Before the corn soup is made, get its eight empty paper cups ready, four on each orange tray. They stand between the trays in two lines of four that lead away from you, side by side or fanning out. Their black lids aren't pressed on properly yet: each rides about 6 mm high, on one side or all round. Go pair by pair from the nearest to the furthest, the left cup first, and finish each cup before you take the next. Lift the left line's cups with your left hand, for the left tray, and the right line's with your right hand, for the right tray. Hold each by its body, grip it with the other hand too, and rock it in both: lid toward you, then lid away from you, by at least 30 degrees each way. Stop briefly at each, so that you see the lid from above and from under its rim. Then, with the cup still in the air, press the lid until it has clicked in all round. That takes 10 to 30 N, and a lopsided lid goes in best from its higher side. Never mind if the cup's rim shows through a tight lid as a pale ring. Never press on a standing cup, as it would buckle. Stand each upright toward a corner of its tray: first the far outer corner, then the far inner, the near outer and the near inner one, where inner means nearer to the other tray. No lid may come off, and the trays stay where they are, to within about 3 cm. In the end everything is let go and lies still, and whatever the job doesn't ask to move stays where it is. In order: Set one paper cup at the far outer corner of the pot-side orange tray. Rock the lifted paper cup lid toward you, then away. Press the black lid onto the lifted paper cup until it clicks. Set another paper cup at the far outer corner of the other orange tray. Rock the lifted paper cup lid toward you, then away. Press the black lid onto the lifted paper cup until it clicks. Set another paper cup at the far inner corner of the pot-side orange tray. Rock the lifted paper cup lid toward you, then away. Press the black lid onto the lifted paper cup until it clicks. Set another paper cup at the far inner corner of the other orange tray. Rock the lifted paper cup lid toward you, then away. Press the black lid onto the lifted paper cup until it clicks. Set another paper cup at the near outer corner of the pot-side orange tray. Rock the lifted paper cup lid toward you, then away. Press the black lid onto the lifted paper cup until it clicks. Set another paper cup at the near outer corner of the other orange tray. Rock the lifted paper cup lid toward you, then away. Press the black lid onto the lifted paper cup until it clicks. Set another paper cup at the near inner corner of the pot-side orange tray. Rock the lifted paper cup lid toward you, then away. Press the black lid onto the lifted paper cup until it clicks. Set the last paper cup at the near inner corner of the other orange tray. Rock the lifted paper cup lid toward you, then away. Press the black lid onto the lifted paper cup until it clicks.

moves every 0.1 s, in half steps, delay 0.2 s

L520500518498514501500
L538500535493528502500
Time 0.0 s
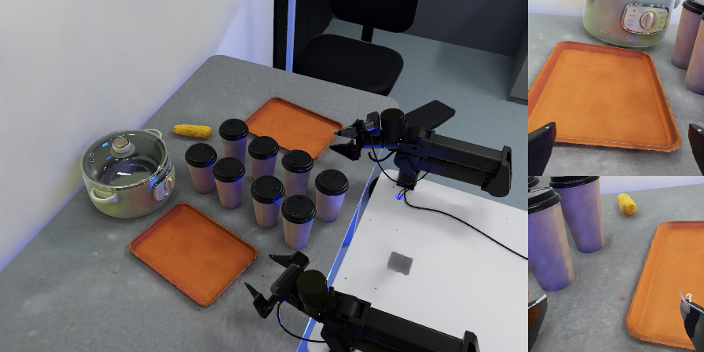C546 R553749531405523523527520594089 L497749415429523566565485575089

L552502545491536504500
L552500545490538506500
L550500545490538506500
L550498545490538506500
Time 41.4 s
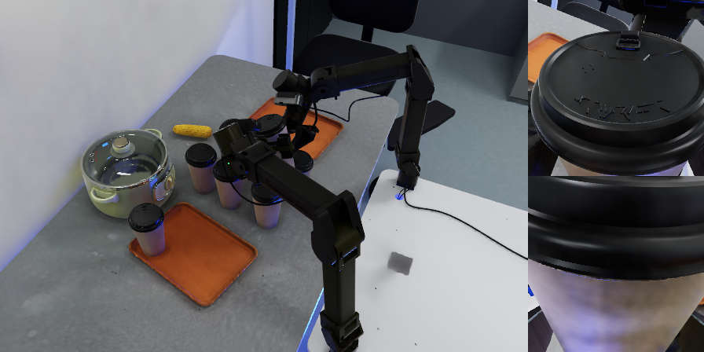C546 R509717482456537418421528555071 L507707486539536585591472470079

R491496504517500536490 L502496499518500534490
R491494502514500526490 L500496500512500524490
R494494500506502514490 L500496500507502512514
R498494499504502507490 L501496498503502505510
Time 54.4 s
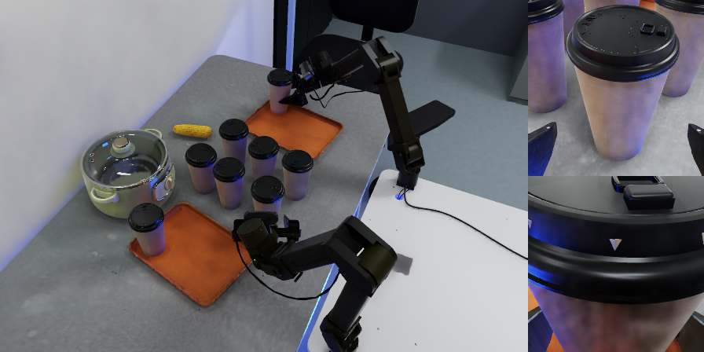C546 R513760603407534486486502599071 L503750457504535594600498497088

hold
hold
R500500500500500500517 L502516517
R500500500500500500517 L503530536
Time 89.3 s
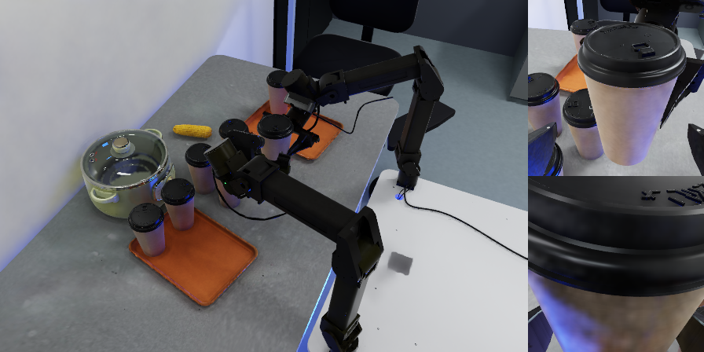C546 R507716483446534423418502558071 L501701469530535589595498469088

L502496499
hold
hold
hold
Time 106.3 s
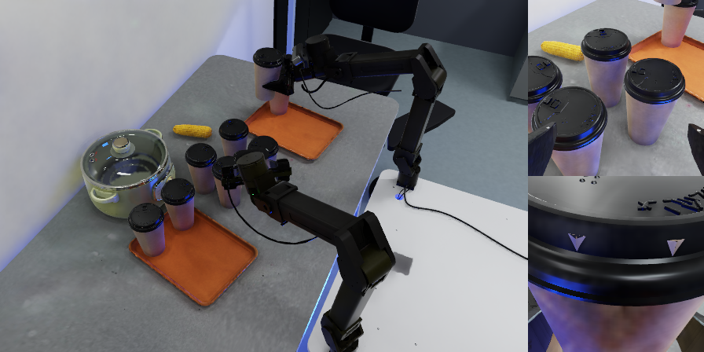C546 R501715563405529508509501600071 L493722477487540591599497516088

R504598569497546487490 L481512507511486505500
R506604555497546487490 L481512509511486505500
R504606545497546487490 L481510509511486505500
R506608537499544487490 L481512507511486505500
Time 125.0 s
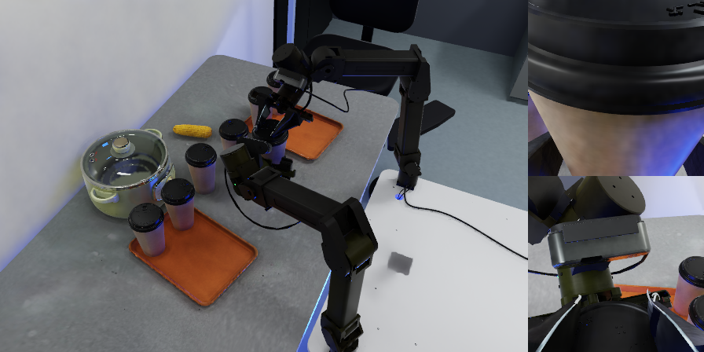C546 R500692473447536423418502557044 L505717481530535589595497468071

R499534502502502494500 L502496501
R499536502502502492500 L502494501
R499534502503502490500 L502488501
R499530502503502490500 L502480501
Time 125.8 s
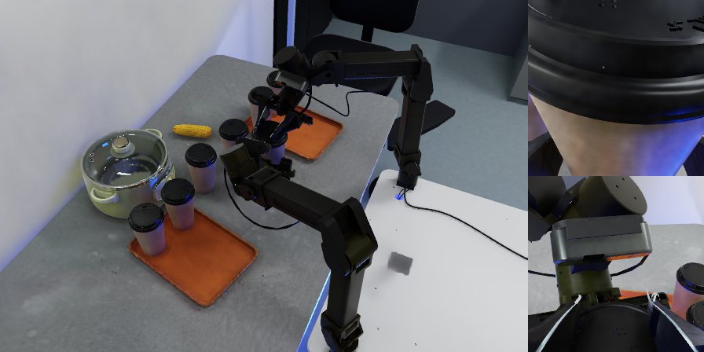C546 R500693473446533422417499556044 L505718481530536588595496469071

R501526502501502488500 L501484502506502502490
R501524502503502488500 L501482502507502504490
R502522501503502490500 L501482502507502504490
R502522501502502492500 L501482502507502504490
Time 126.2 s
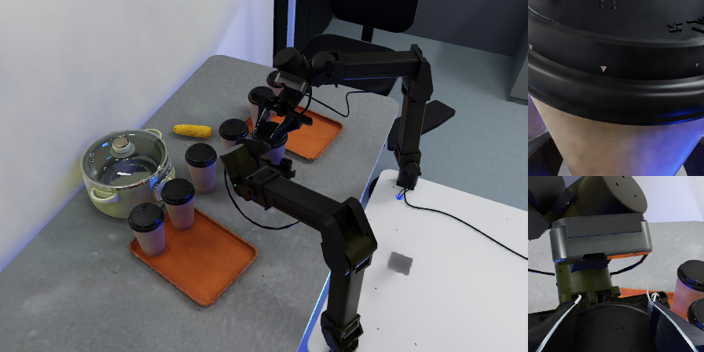C546 R500694473447534422418500557044 L505718481530537588595495469071

R502522501502502492500 L501484502505502504490
R502522501501502490500 L501486502506502502490
R501524502504502493500 L502490501
R501526502504502493500 L504492499
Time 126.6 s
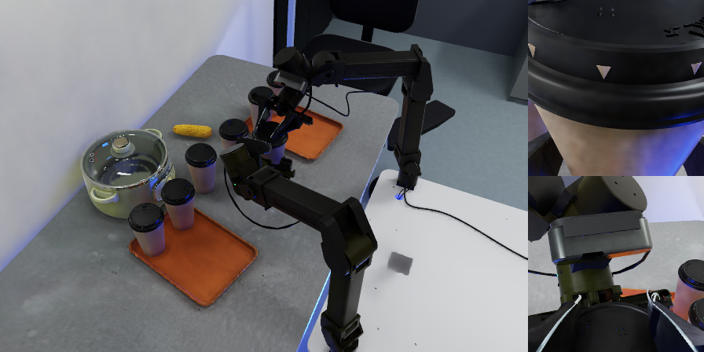C546 R500693473447533422418501557044 L505717481530536588595498469071

R499524502504502493500 L504494499
R499526502504502493500 L504494499
R499526502504502493500 L504496499
R499526502504502493500 L504496499
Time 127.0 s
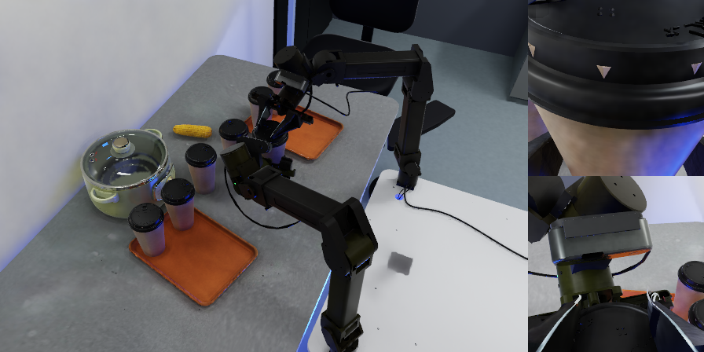C546 R500693473446533422418501557044 L505717482530536589595498469071

R499526502504502493500 L502496501
R499528502504502493500 L502498501
R499528502504502493500
R499498502504500493500 L502500501
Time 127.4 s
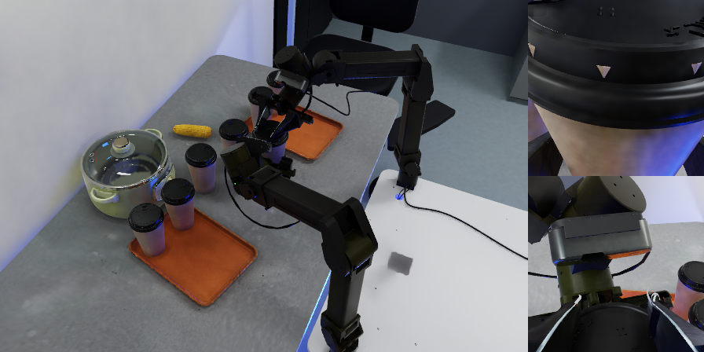C546 R501693473446533422418501557044 L505717482530535589595497469071

R499468502504500493500 L502504501
R499448502504502493500 L500512500
R499458504 L497526497495498505490
R501448511 L490540497489494503490
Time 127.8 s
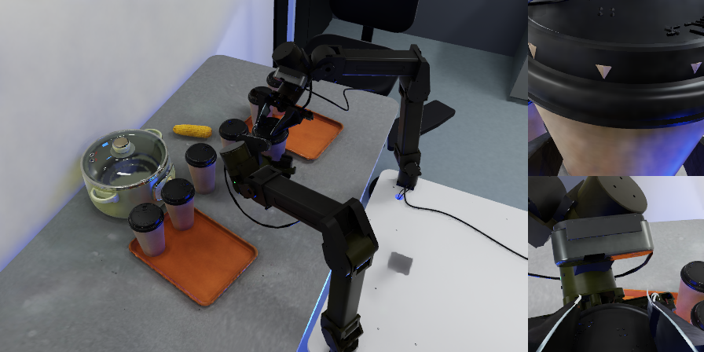C546 R501688473449536422417504556044 L506712482533530590594498466071

R506428516 L486550498483490502490
R507432512500498508500 L484556498481488501490
R520458526499500510540 L463576477477478500490
R529484539497502510540 L446588456477472500490
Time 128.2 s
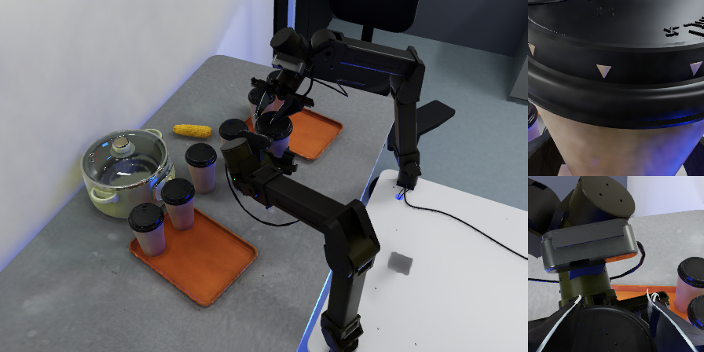C546 R501680475448540425420506559044 L508708482536525590593501462071

R534490551498506514531 L434580445482468499490
R530488550497504518511 L436568445483468502490
R523496546499504520500 L441568444484468500490
R519506545499504518500 L441570442484468500490
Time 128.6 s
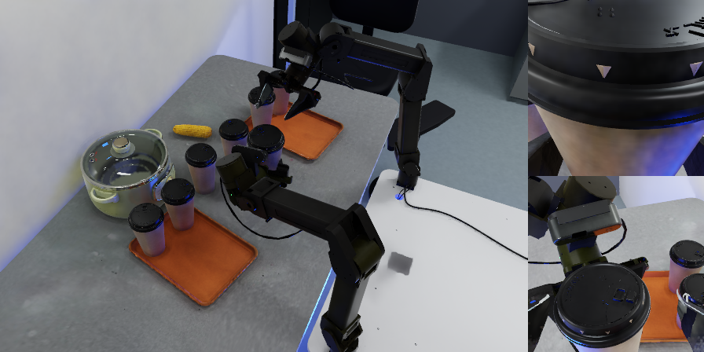C546 R506684483446542427423509563086 L501714474528528592596500471071

R515508543499504518500 L439570442484468498490
R514508541499502520500 L439568442484470498490
R510512538499502520500 L442568441484470498490
R508514539501504521500 L444570439485470496490
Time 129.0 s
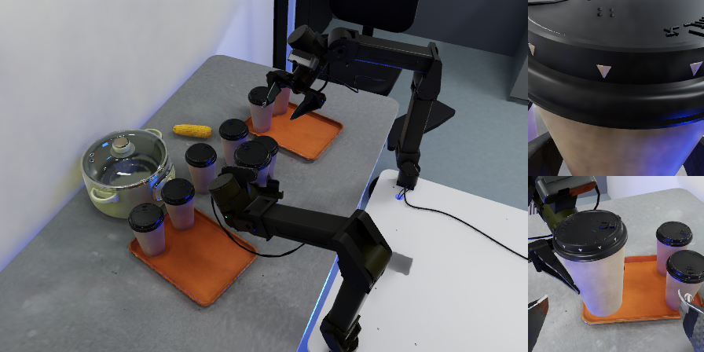C546 R510693493441541430427509567087 L492720463514528595599500486071

R506516537501504519500 L446568440486470496490
R505516536501504519500 L446568438486470496490
R505518536501504519500 L445566437485470496490
R503518536503504519500 L445566437485470494490
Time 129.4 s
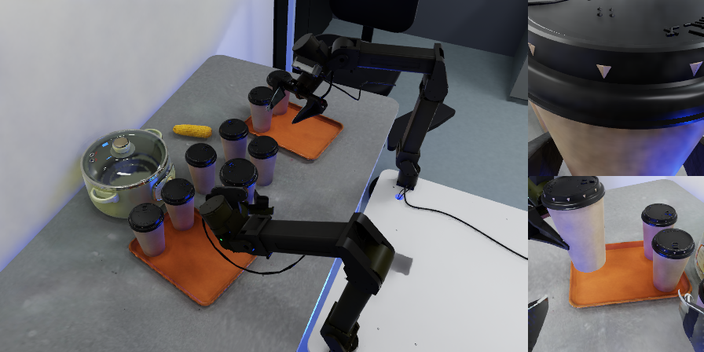C546 R512701500437540433430509571087 L485724454503528596600500497071

R501518534503504519500 L446568438485470494490
R499518533503502519500 L449570436486470492490
R499518535503504519500 L449572436486470492490
R499518535503504519500 L449572436488470492490
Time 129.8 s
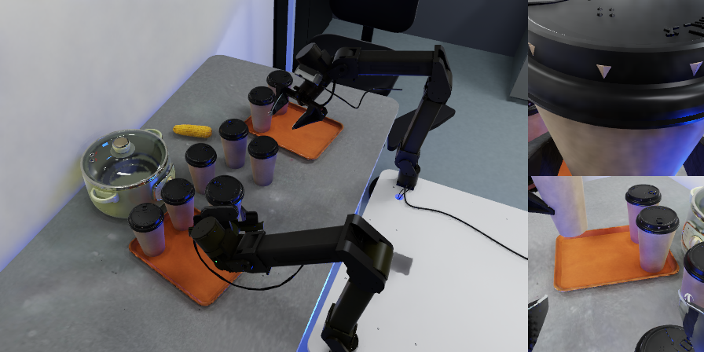C546 R513713508433540437435509575087 L475729443489528595599500511071

R499520535503504519500 L449574436488470492490
R499518533505504520500 L451574437488470492490
R497520532505502520500 L453578437486470490490
R497522532505500520500 L455580438488470491490
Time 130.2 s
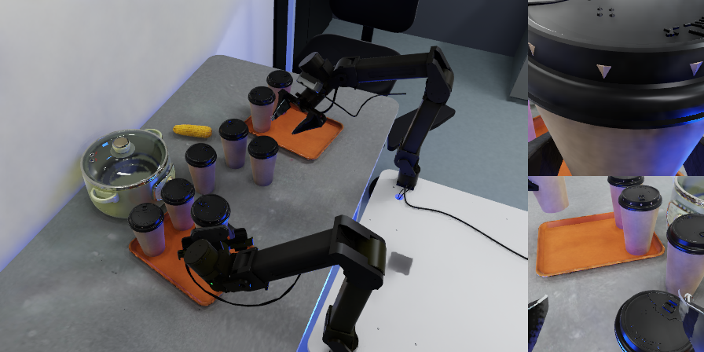C546 R514722515430539441439509578087 L468734434478528594597501522071

R496526530504498518500 L464592449489470489490
R496526528505496518500 L473602462489470489490
R497526526505494518500 L482610474489468489490
R496526524505494518500 L485610477488466491490
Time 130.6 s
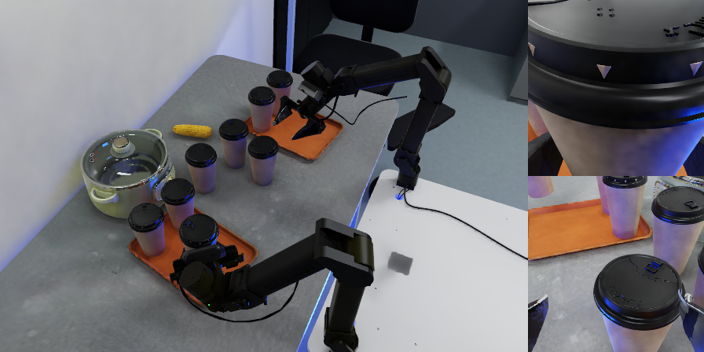C546 R515732521427538443441508580087 L462742427469528591595500533071

R494506515506494516500 L488584482488472491490
R493504511506496516500 L490560483488480491490
R493506511506496516500 L492552483488484491490
R494512513504496516500 L496558482489484489490
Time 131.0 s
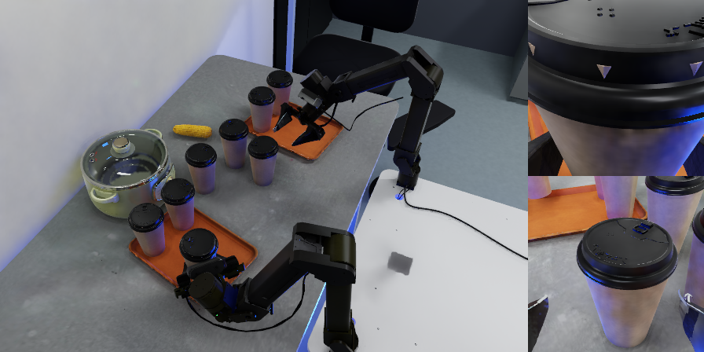C546 R515741525427538443440507580087 L460753426460528587591501541071

R494496509506496516500 L496554482489484489490
R493490504506494516500 L496548482489484489490
R491492502506496516500 L496548482487486486490
R491494502504496516500 L496550482487486486490
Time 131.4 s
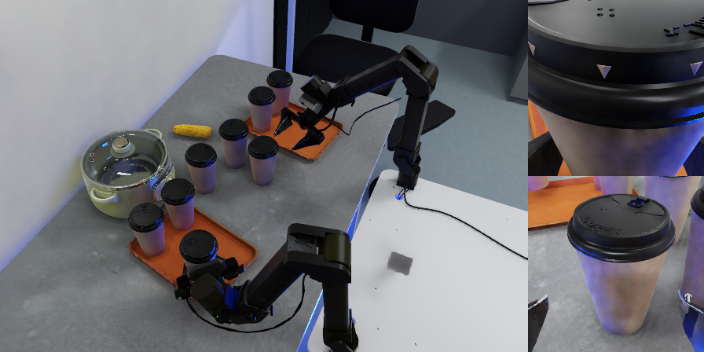C546 R516746526427538443441507580087 L460754426460527587591501542071

R491492504504496516500 L498550483487486486490
R491488504505496514500 L499548481489486489490
R491490502505496514500 L496548482489486489490
R491490502505496514500 L496548482489486489490
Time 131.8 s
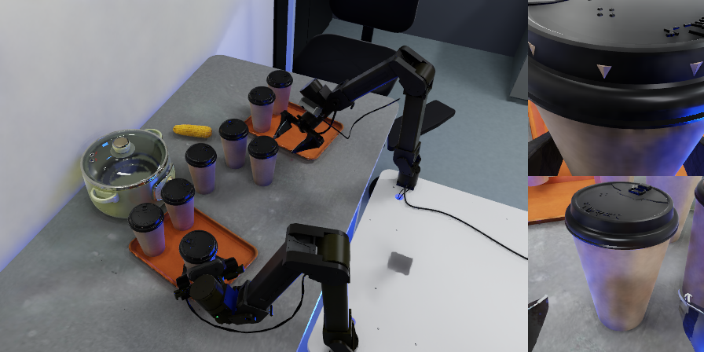C546 R516750526427538442440507580087 L460755426460527587591501542071

R491486502505496514500 L498546483487486486490
R493480504505496514500 L498544483487486488490
R493478502504496516500 L499544481487486488490
R491476502504496516500 L498544483489486489490
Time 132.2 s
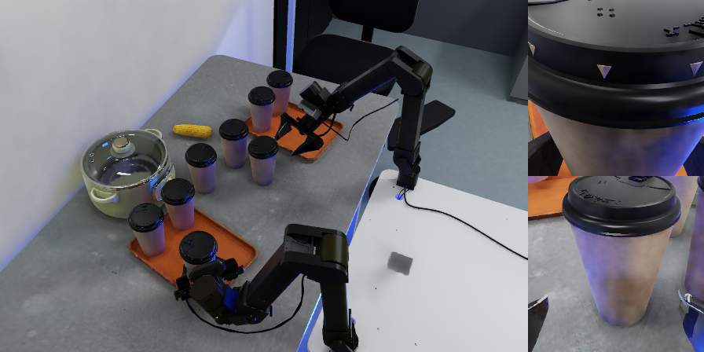C546 R516752526428538442440507580087 L460755426460528587591500542071

R491476502505496514500 L498536485491488489490
R491474502505496514500 L497522489493492494490
R491476502505496514500 L498512493497494497490
R494480500503498511500 L499506496
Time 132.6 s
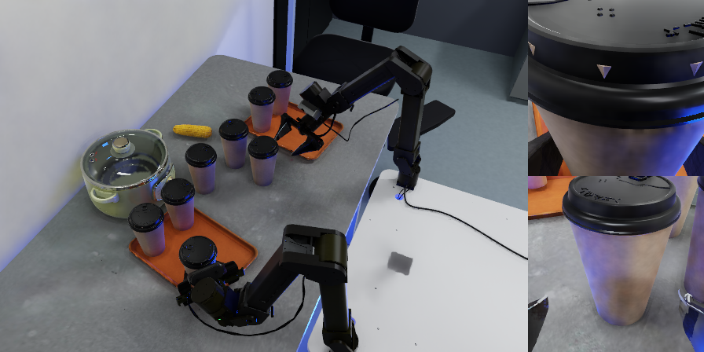C546 R516752526427537442440506580087 L460760424457533584589498546071

R496486501502498507500
R498492501
hold
hold
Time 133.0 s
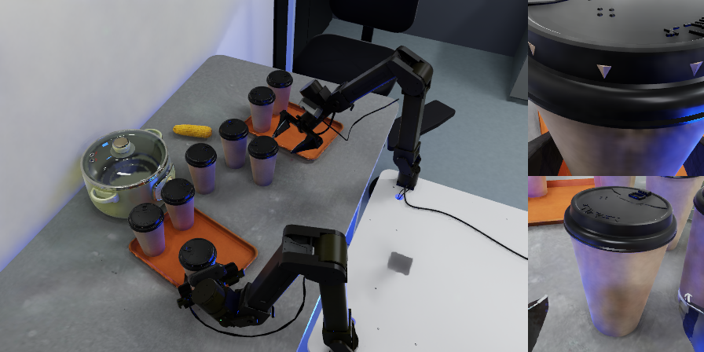C546 R515749526426534442439502579087 L460761423456534583588498547071

hold
R486516490 L500500500500500500518
R470532479 L500500500500500500518
R459542474 L500500500500500500516
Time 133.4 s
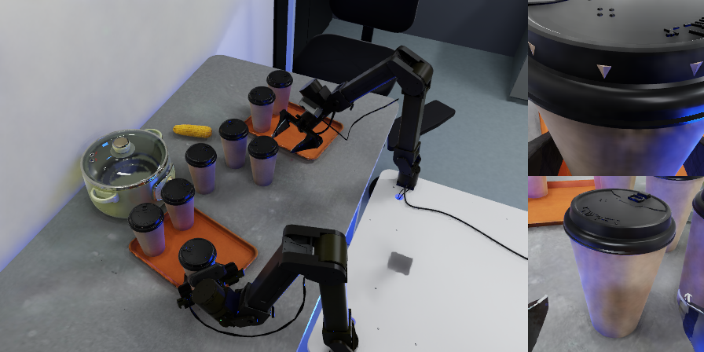C546 R514749526426534441438502579087 L460761423456534583588498548072

R456542478
R458540480 L513490476
R458540480 L525482453
R460532481 L535476439
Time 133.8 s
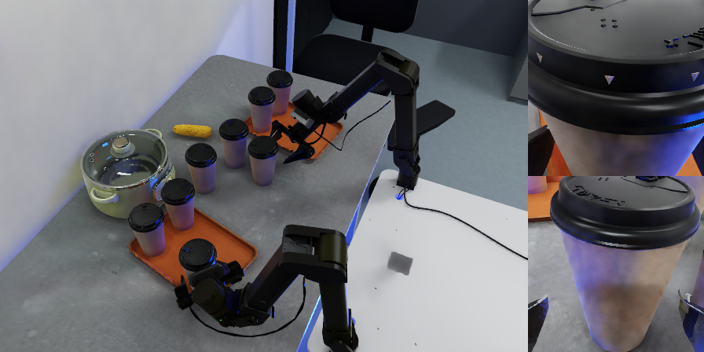C546 R508757521427534440437502578087 L460760423455534583588498548088

R462524481 L541478441
R472514490 L534458459
R481508495 L525440478501506498500
R486506498 L516426486
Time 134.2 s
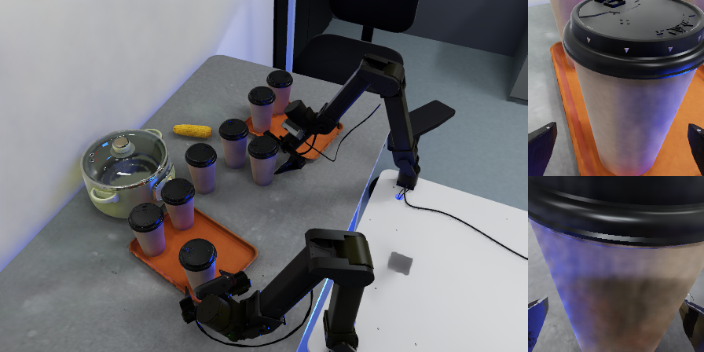C546 R502763517427534440437502578087 L465755412454534582587498550088

R490504499 L513426491
R491504502 L513426499
R493504502 L510424501
R496504501 L508454500
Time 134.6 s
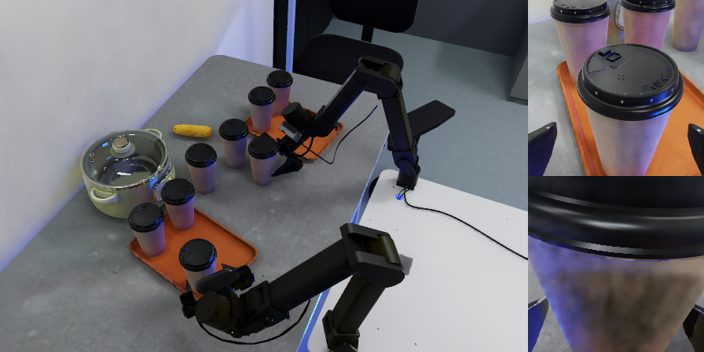C546 R500763516427534441437502578087 L467741409455534583588499548088

R496504501502504501460 L512454509
R497504503502504501460 L516442519
R497502503500504500460 L514424525
R497502503501502498460 L522434535501508498500
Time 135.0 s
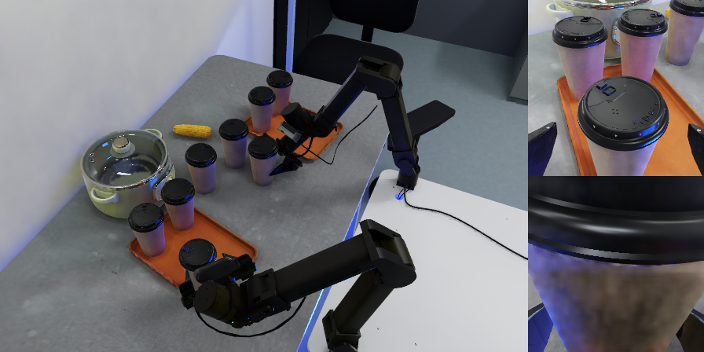C546 R499763515426534441438501578071 L468729410456534583588499547088

R499502502501502498460 L528444543499514496500
R499504502501502498460 L521468531499510496500
R499488502 L524474533499514498500
R500474500 L528472543501518498500
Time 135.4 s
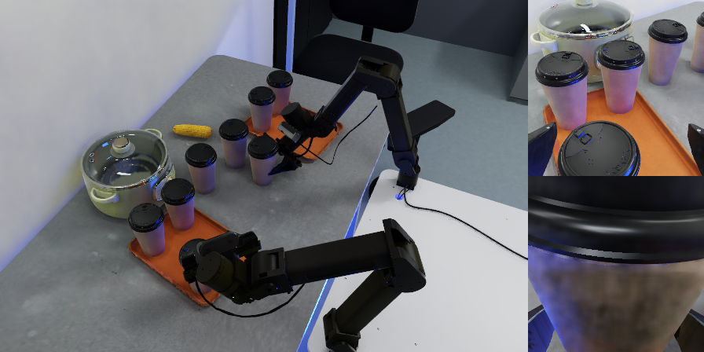C546 R499763516426534442438502579071 L471719416460534585591499542088

R502448494500496500490 L533468553500524500500
R504426485499490502490 L532472550500524500500
R505434483499490502490 L527480538500518500500
R510438470498488501490 L527482538502518501500
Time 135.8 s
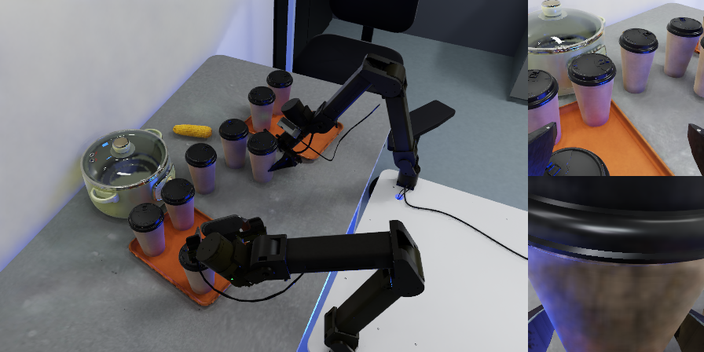C546 R499756516426535442439501579071 L476713425472535590595498530088

R513438460498488499490 L530480543502520501500
R511440461498488501490 L527482538500518500500
R512442458498488501490 L528482541500518500500
R515442452498488499490 L531484546500520500500
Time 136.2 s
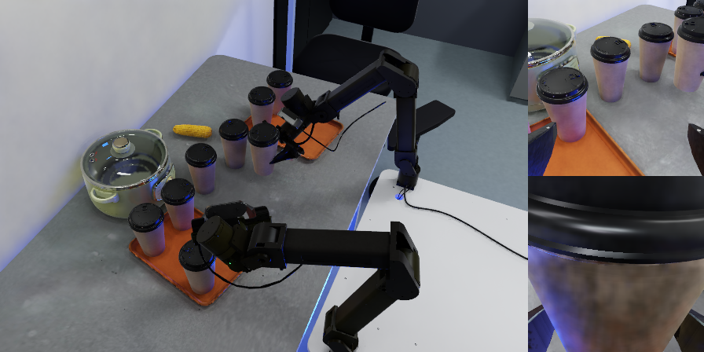C546 R500746511429535439435501576071 L480711432481534592598498521088

R514444456499490502490 L527486538500518500500
R511448459499490502490 L528486543500518500500
R512448456498490499490 L533484553500522500500
R513444452498488499490 L538480560500526500500
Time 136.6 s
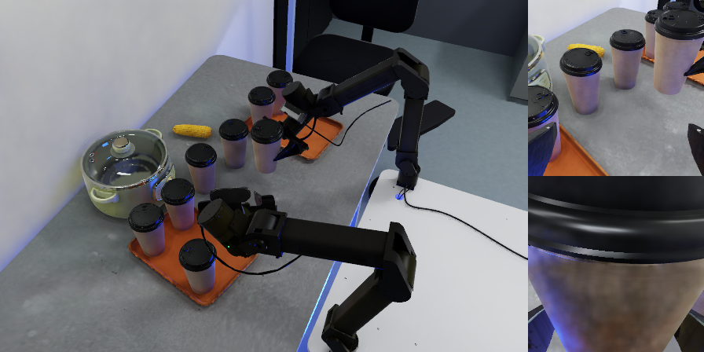C546 R502737503433535435430501572071 L485708440492534594600498509088

R515448454498488499490 L536480558500526500500
R513454458498488499490 L538482558500526500500
R513454458498488499490 L540482559500526500500
R511456459500488500490 L537482554500524500500
